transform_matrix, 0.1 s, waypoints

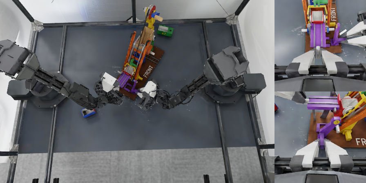R -28 -12 36, 46 74 -49, 85 -52 1, 10. L -23 98 94, 58 -39 -71, -56 -83 -1, 11. Camera -319 -13 968, 30 1 -95, -2 -100 -1
right matrix: 0.247 0.855 0.456 -0.028 0.425 -0.519 0.742 -0.012 0.871 0.011 -0.491 0.036; gripper: 0.010
left matrix: 0.589 -0.560 0.583 -0.023 -0.403 -0.829 -0.388 0.098 0.700 -0.006 -0.714 0.094; gripper: 0.011

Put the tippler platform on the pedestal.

right matrix: 0.260 0.851 0.456 -0.025 0.424 -0.525 0.738 -0.012 0.868 0.002 -0.497 0.035; gripper: 0.000
left matrix: 0.589 -0.560 0.583 -0.022 -0.403 -0.829 -0.388 0.097 0.700 -0.006 -0.714 0.093; gripper: 0.000
